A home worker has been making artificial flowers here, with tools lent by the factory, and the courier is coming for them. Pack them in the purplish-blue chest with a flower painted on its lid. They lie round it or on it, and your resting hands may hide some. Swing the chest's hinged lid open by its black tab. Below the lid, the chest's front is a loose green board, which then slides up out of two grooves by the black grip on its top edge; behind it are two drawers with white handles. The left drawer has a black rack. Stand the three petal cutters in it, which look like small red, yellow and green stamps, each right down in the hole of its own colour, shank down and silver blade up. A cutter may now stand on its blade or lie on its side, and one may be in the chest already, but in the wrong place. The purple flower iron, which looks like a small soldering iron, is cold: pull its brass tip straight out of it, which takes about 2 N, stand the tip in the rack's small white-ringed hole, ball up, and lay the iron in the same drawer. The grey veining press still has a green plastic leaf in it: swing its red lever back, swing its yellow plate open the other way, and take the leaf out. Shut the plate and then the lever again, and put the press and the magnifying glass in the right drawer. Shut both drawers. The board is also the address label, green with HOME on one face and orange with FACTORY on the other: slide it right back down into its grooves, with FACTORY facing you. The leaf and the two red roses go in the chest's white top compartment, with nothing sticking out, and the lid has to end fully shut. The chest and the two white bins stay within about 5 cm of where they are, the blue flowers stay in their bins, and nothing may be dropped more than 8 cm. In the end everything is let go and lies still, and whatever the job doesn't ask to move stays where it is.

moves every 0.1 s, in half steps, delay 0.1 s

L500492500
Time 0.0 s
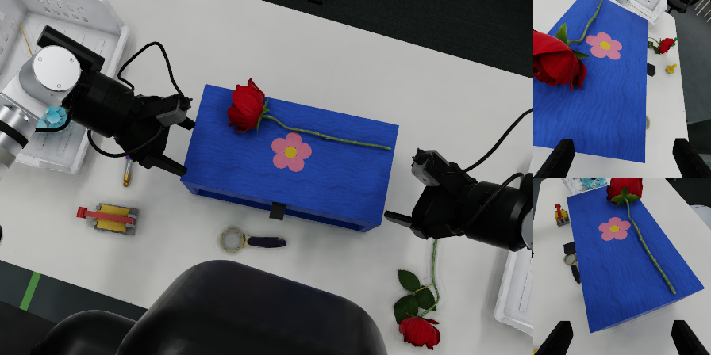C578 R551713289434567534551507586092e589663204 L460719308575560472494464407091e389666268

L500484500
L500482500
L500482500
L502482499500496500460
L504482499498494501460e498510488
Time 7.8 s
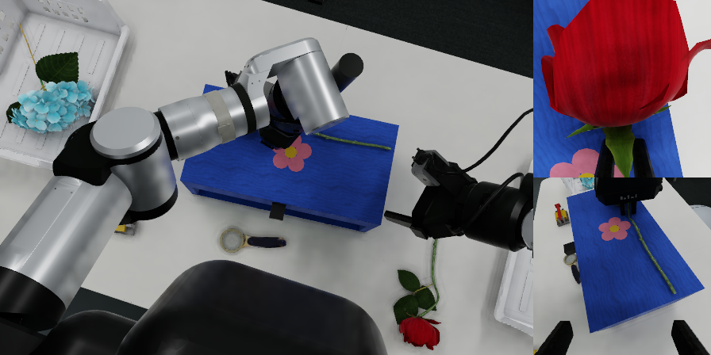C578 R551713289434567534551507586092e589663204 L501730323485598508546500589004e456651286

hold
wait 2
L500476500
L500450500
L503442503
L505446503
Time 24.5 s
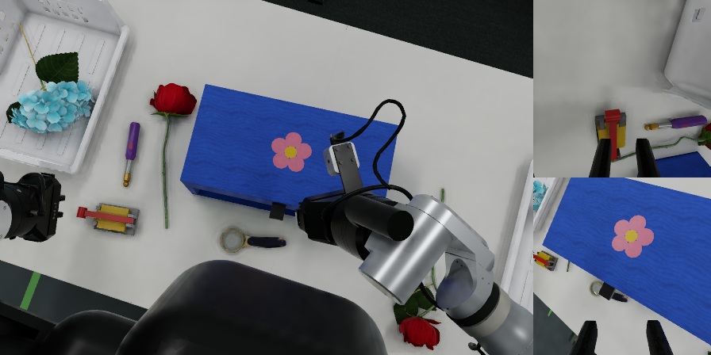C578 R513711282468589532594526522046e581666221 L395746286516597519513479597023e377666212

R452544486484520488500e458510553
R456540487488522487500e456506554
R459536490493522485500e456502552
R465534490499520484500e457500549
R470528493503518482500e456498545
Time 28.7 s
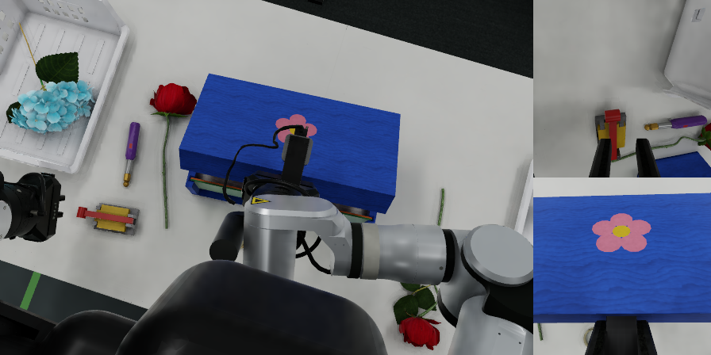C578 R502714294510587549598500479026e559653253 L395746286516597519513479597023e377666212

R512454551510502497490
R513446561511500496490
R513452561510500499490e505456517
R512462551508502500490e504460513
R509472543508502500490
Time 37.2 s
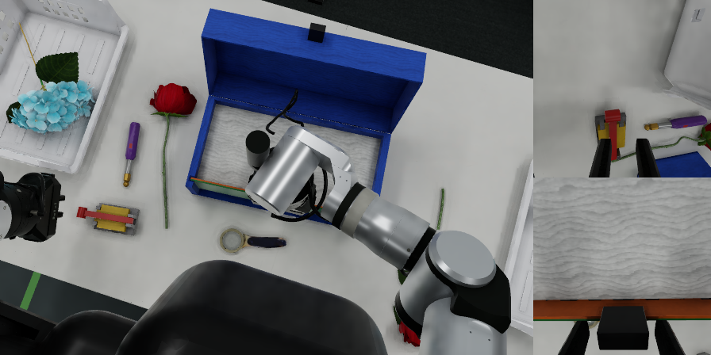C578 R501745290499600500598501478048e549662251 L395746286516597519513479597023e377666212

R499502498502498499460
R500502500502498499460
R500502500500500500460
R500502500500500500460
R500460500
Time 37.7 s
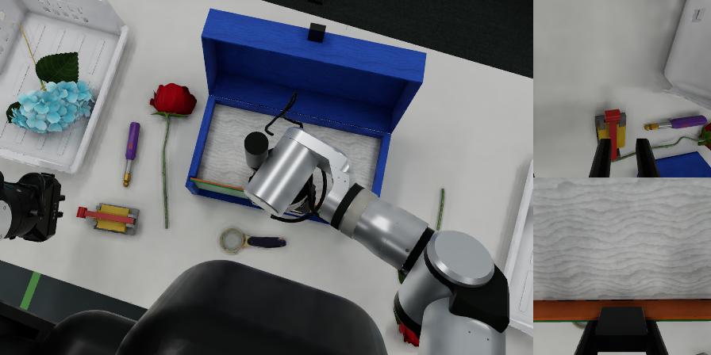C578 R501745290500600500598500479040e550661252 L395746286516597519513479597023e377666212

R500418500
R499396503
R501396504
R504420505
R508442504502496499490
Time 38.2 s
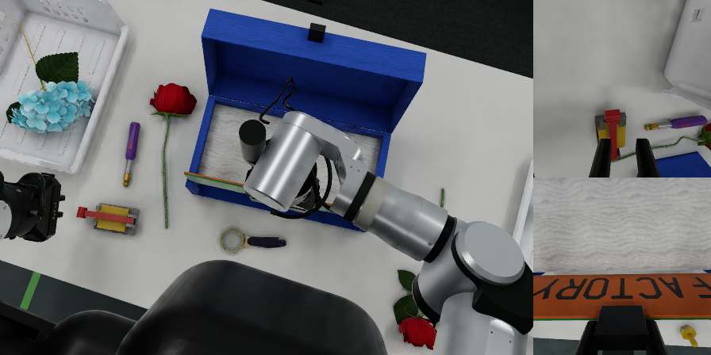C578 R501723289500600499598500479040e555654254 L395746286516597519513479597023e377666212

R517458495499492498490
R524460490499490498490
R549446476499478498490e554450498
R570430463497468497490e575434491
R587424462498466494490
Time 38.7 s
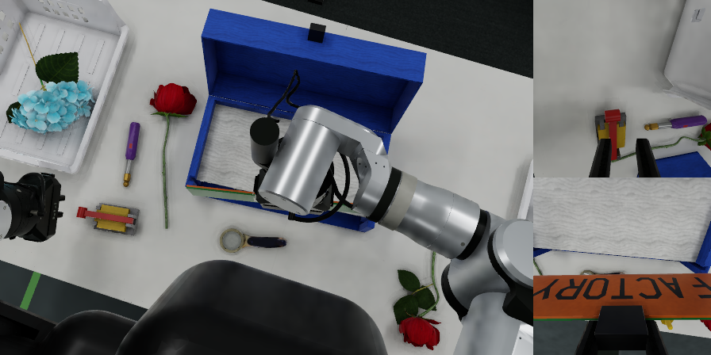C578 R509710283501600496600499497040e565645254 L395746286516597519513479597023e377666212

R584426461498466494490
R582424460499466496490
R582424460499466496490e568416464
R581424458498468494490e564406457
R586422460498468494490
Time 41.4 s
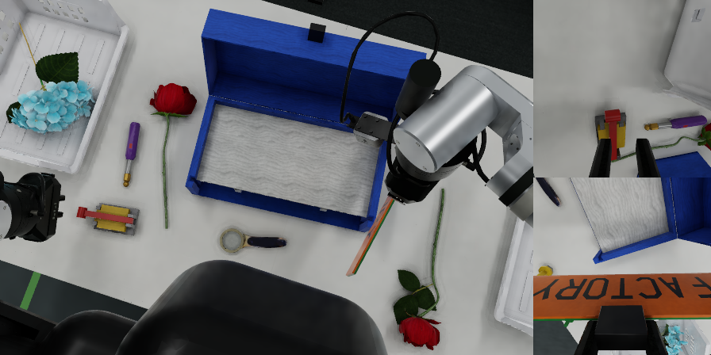C578 R555708296509599494544501590040e581628247 L395746286516597519513479597023e377666212

R525586532496470487490e458544528
R524574524496474487490e463538522
R522558518496478489490e469532516
R517542514497482490490e478524509
R508526506498490494490e487514506
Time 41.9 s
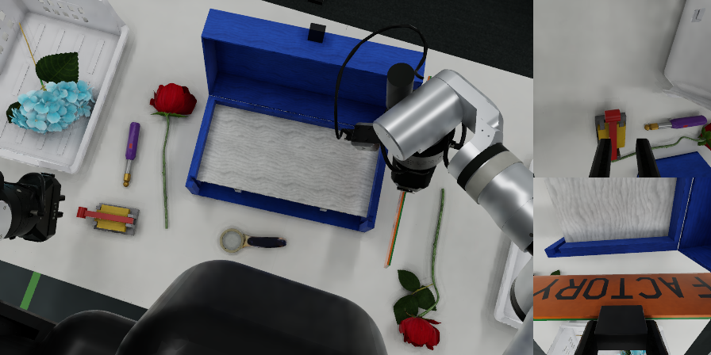C578 R562724303521598495522500597040e573637252 L395746286516597519513479597023e377666212

R501512502e494506502
R500504500
hold
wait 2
R496514501
R494524502
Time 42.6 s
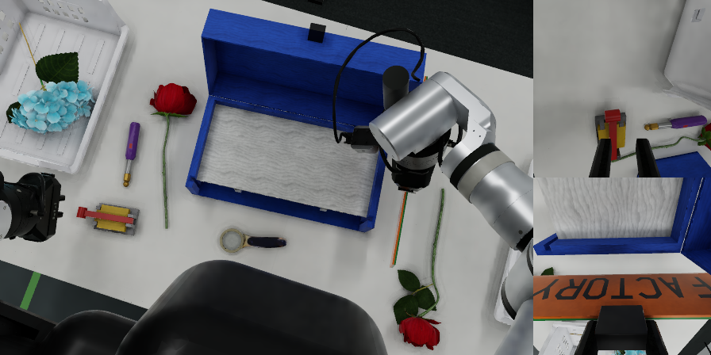C578 R562727303522597495521500598040e570639253 L395746286516597519513479597023e377666212

R493530498
R493530498
R494532500
R494526500
R495526497
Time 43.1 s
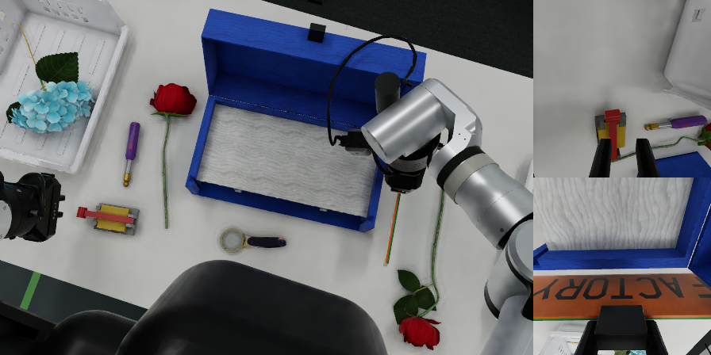C578 R560734303522597495521500598040e567643254 L395746286516597519513479597023e377666212

R494528500
R494530500
R494530500
R494530500
R493526498
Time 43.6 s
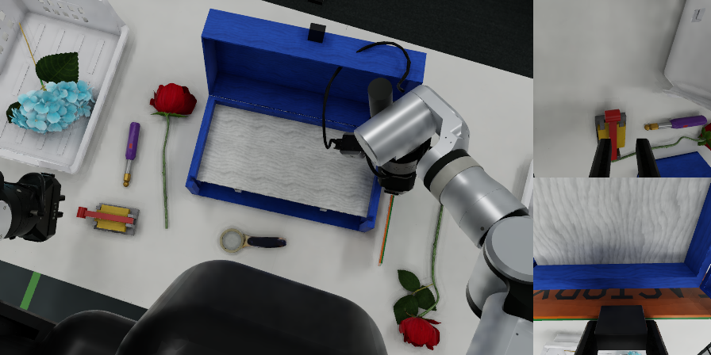C578 R559741304522597495521500598040e563647254 L395746286516597519513479597023e377666212

R493526498
R494528500
R496518499
R496512499
R498512501
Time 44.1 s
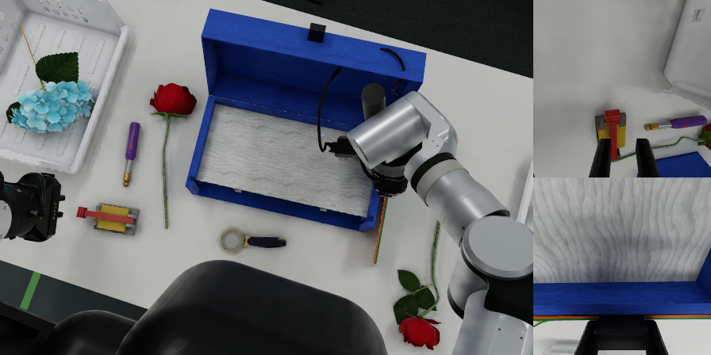C578 R558745304522597495521500598040e559650255 L395746286516597519513479597023e377666212

R497510499500500500522
R497506499500498500522
R499506496500500500519
hold
hold
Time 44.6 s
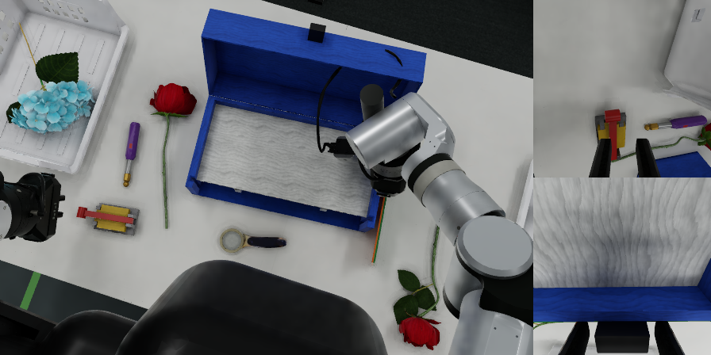C578 R557746304522597495521500598061e559651255 L395746286516597519513479597023e377666212

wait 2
R498488501
R496476501
R497468503
R494468502
R492468500503504503476
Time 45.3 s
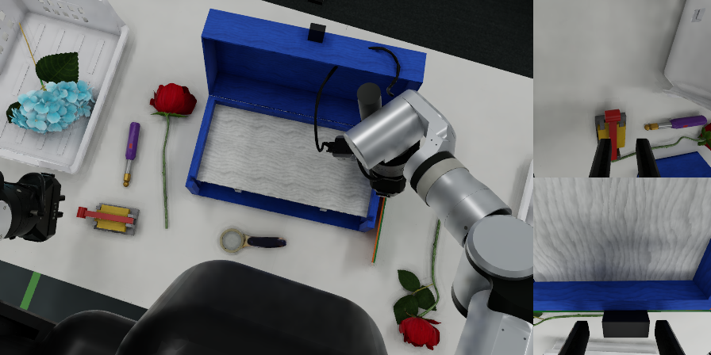C578 R556742303522597495521500598061e562647254 L395746286516597519513479597023e377666212

R491468499505506503476
R479446488508512506487
R466422479513518508500
R466410477515520508500
R467410477515520508500
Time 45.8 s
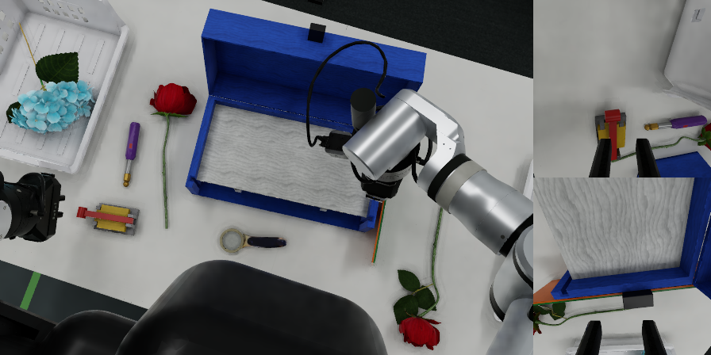C578 R548727299517599500534494594038e571639252 L395746286516597519513479597023e377666212

R464410478515520508500
R464410478513522508500
R461410477514520510500
R463412476516520510500
R481446487509512503500
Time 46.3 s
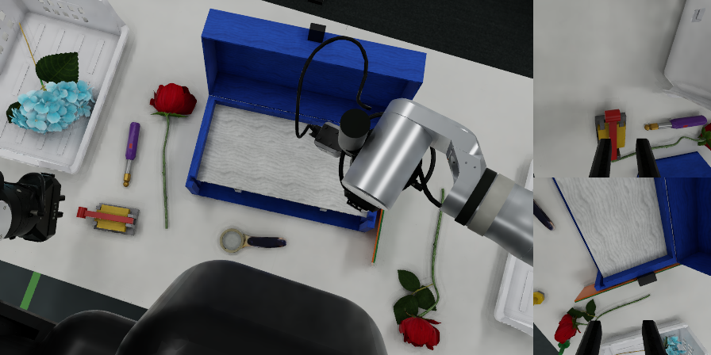C578 R538705292509599510554486583038e579630248 L395746286516597519513479597023e377666212

R496482499
hold
hold
hold
hold
L498510501498500494476
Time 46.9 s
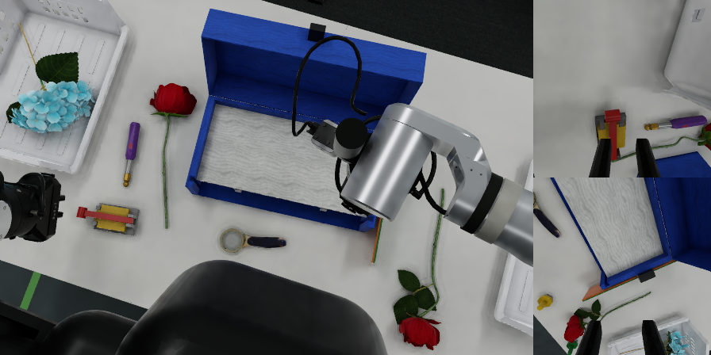C578 R537703292510599511554485583038e581628248 L395746286516597519513479597023e377666212

L498522501499500490476
L495518504500498494489
L497518503498498492500
L499524503498500488500
L497518503500500492500
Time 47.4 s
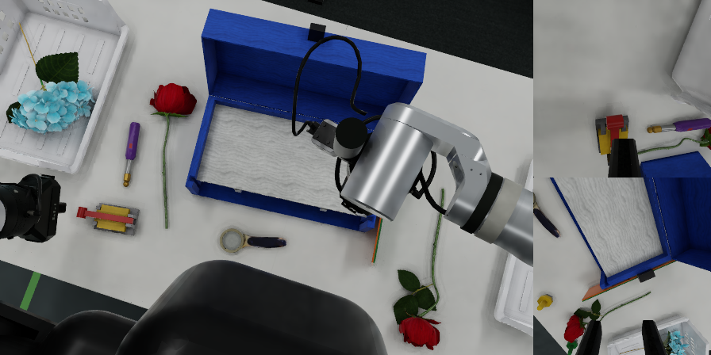C578 R537703292510599511554485583038e580628248 L394751286525595517511480597000e377667214

L497518503498500494500
L499524503499500490500
L499518503500500492500
L498518501498500492500
L501524502499502490500
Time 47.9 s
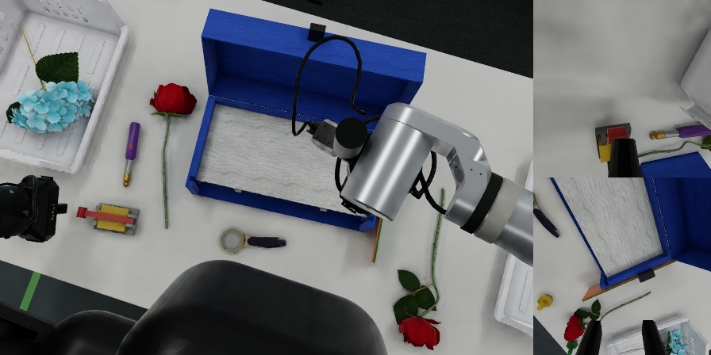C578 R537703292510599511554485583038e580628248 L393755286531594516509480598000e378669217

L498518501498500492500
L501520502498498492500
L499526503499500490500
L500518500500500492500
L506516500
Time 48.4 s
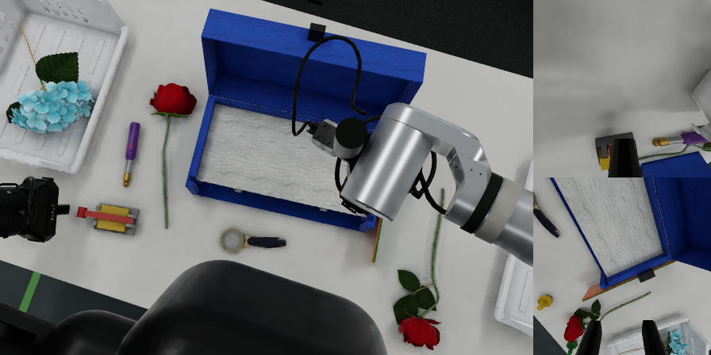C578 R537703292510599511554485583038e580628248 L392761286538591515508480598000e380671221

L509520501
L514526498
L516526497
L518526496
L513518500
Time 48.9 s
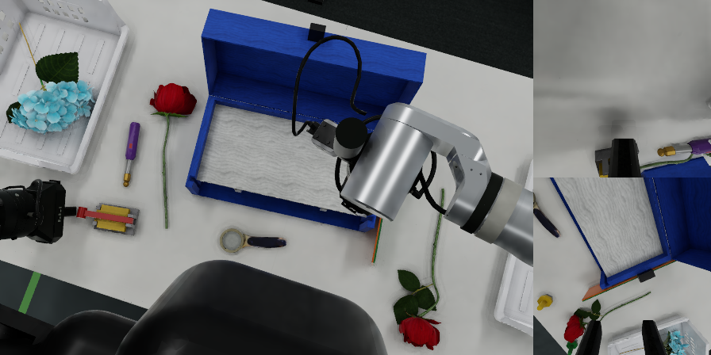C578 R537703292510599511554485583038e580628248 L395766286539591516508480598000e382673222

L510510499
L508504500
L508500498
L508496500
L506492498
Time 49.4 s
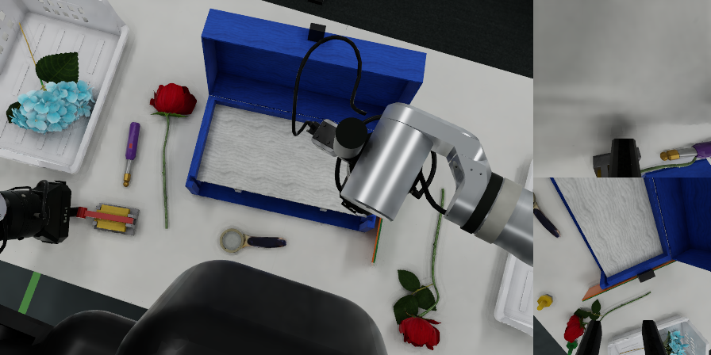C578 R537703292510599511554485583038e580628248 L396767286539591516507480598000e383674222

L503488497
L503476495497502499500
L503466497
L503466501
L501470502
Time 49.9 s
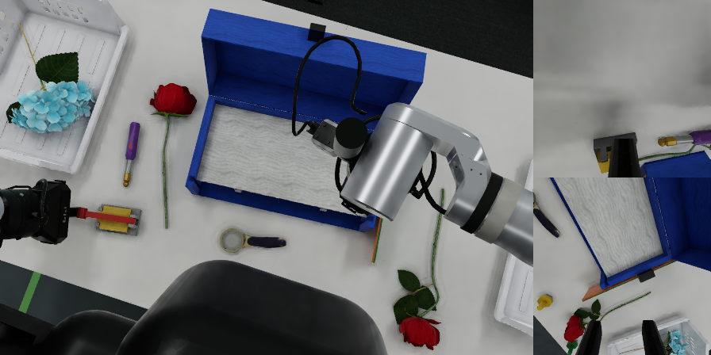C578 R537703292510599511554485583038e580628248 L398761285540591514508481598000e381672220

L504468499499500503500
L506466500497502505500
L508468500496504508500
L508470500495504510500
L511472496493504511500
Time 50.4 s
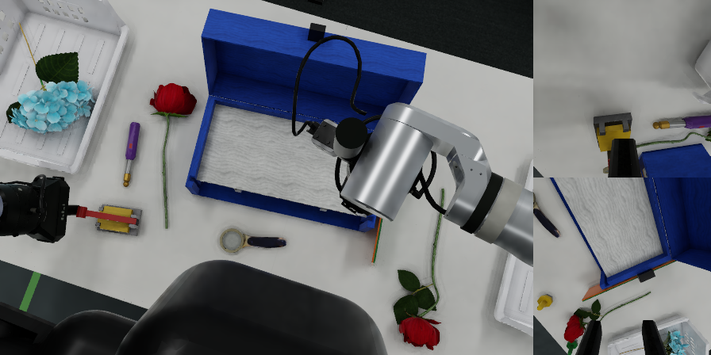C578 R537703292510599511554485583038e580628248 L400753285535593511509485598000e378669219

L517472495491506511500
L523472493490508514500
L525470494488508516500
L529472497490506516500
L529474499494506514500
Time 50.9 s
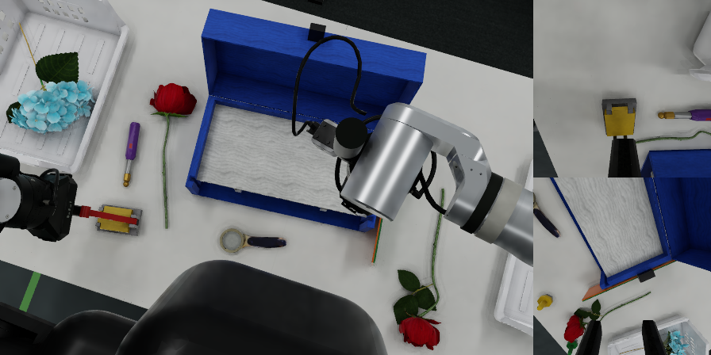C578 R537703292510599511554485583038e580628248 L404746284522597501513496599000e376667222

L529478497497504511500
L526480496497504511500
L530482495498504513500
L535482497500504513500
L534484495501502510500
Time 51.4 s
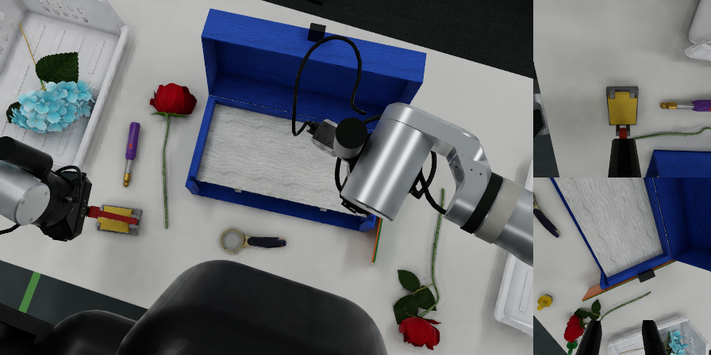C578 R537703292510599511554485583038e580628248 L411741283510599498515500599000e376668225

L532488496503502510500
L522494497502502506500
L524494497499502504500
L526494496500502506500
L528494495501502504500
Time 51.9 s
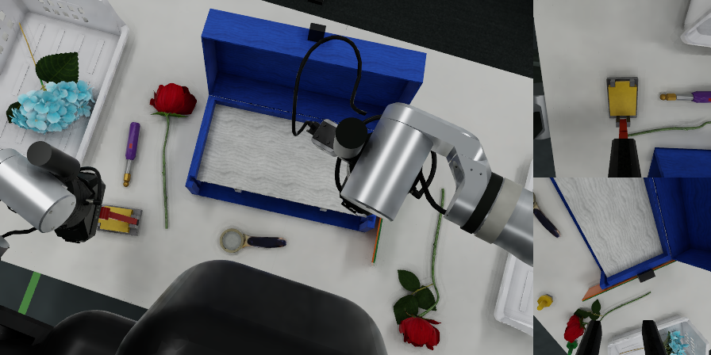C578 R537703292510599511554485583038e580628248 L416738282503600499515500599000e378670228

L528496495501502504500
L528498495e498498521
L534498495e497498524
L530500495501502502500
L526500496
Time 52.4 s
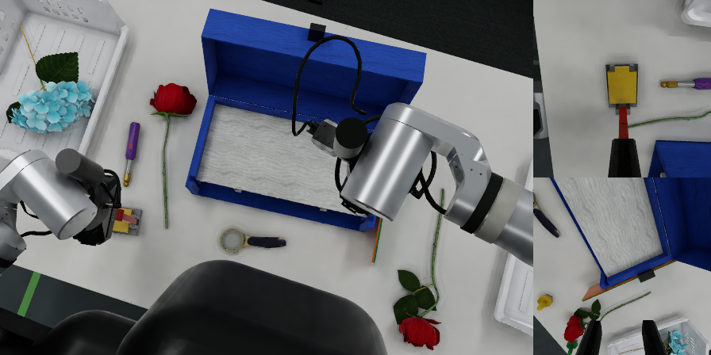C578 R537703292510599511554485583038e580628248 L423738281500600500515500599000e379672232

L528502495
L528504495e503500522
L530506495e501500525
L528506495
L526508496
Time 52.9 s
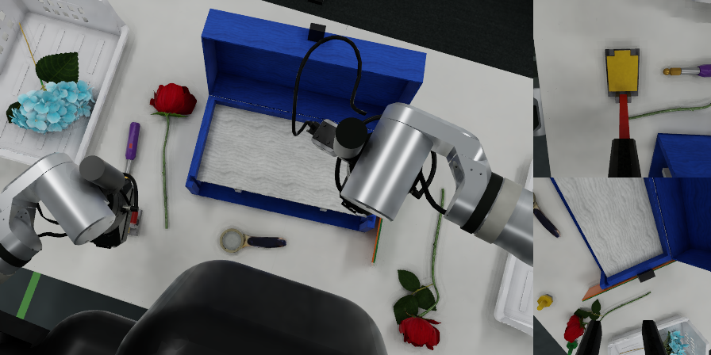C578 R537703292510599511554485583038e580628248 L429739280501600500515500599000e381673235

L520508496
L513506496e500498519
L520510496e500498521
L524514497
L522512497
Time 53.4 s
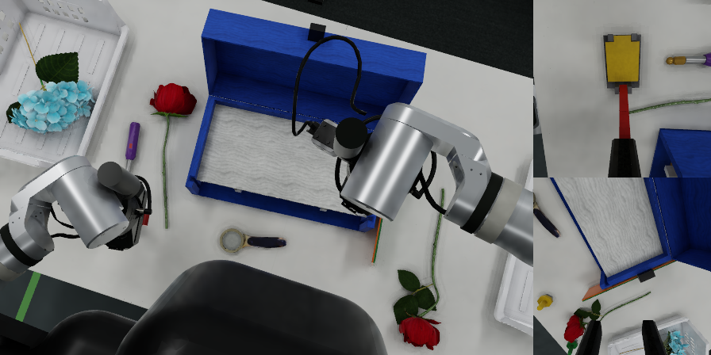C578 R537703292510599511554485583038e580628248 L434741279500600500515500599000e383674238

L522512495
L522514495
L503510497e495494512
L484506501e482482510
L468508506499502504540
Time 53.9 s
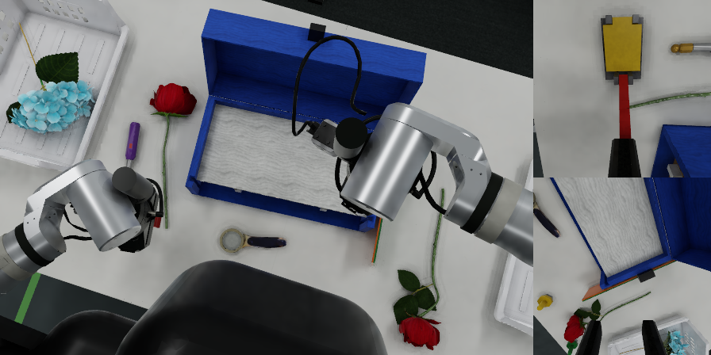C578 R537703292510599511554485583038e580628248 L436744279501600500516500599000e384675239

L468512504500500506540
L475510506501500504540
L477512505501500504532
L475514506502498506519
L475516506502500508508
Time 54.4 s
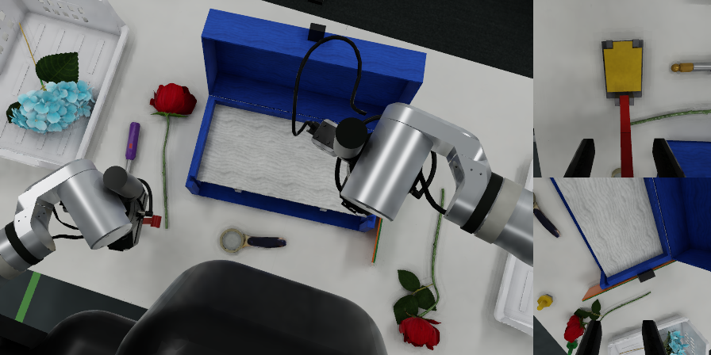C578 R537703292510599511554485583038e580628248 L430747279497600500516500599061e382673239

L478516505502500506500
L482516502499500504500
L481514500499500504500
L485512498
L487512498499502504500
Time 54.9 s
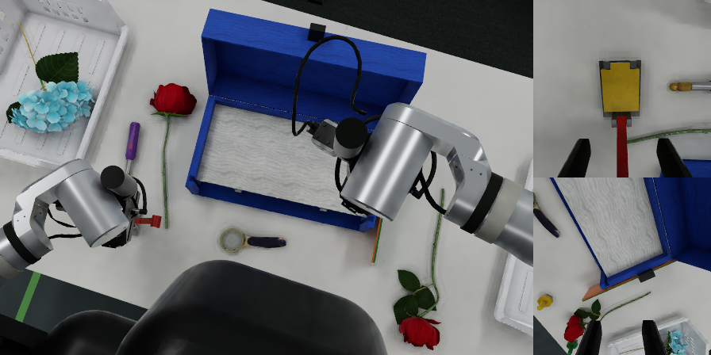C578 R537703292510599511554485583038e580628248 L425750281494600502515499599062e381672239

L487512498
L489510499499502504500
L490508501
L492508500501500504500
L492506500
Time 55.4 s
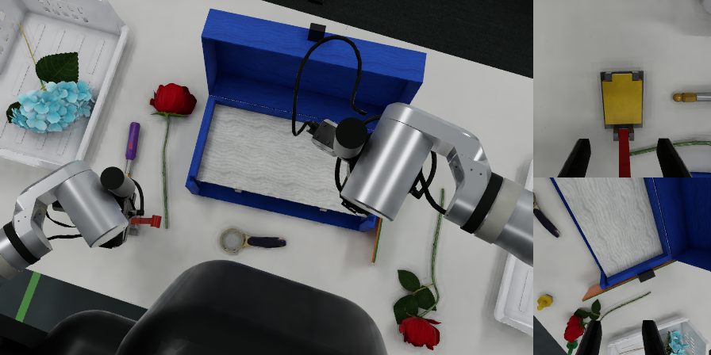C578 R537703292510599511554485583038e580628248 L422752281490599502516500599062e381672239

L496506499
L493508498
L493508498499502503500
L493506498
L494504500
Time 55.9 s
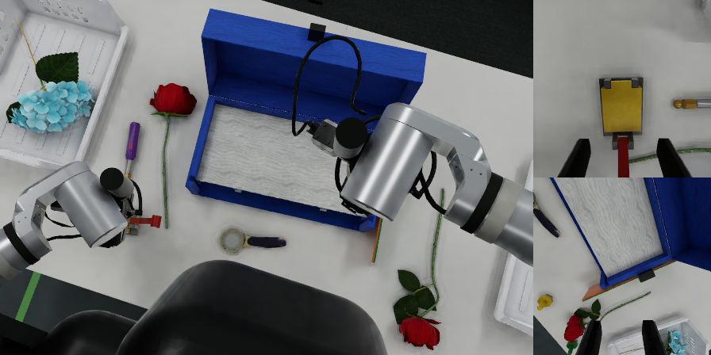C578 R537703292510599511554485583038e580628248 L421754281489599502516500599062e381672239

L494506500501500502500
L494506500
L493506498501500502500
L493506498
L493508498499500503500
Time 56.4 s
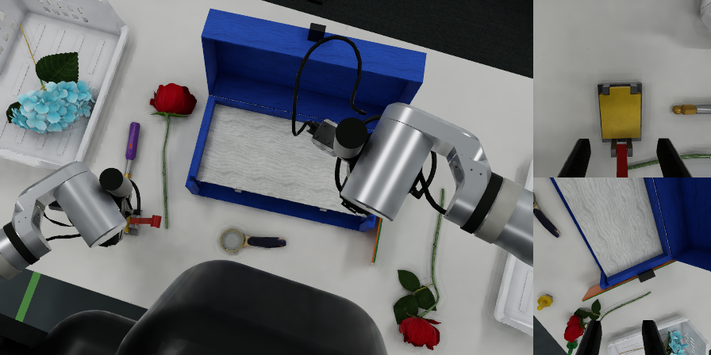C578 R537703292510599511554485583038e580628248 L419755282488599503515499599062e381672239

L493508498
L497504499
hold
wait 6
L500512500
L502524499501498502500
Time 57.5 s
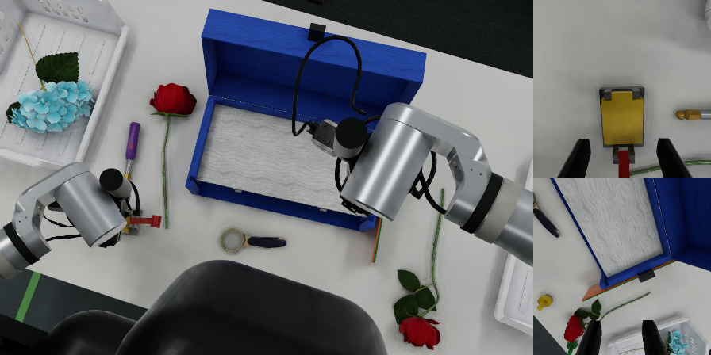C578 R537703292510599511554485583038e580628248 L418756282487599502516500599062e382673239

L503530497
L505530496
L501528497500496500500
L501528497
L504526499
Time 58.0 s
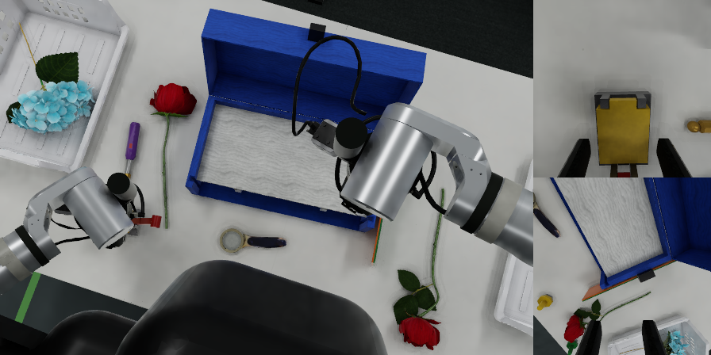C578 R537703292510599511554485583038e580628248 L419764281486599502513500599062e384675238

L504514499500498500495
L502502499499498498495
L500500500499498498490
L498500501500500500490
L496500501501500502490
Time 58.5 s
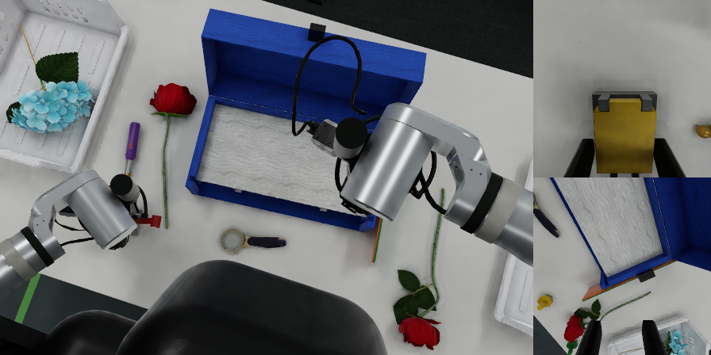C578 R537703292510599511554485583038e580628248 L419766281487599502513500599050e385676238

L496498501500498500490
L497500499500498500490
L498500501500500500495
L498500501500500500495
L500494500498500486495
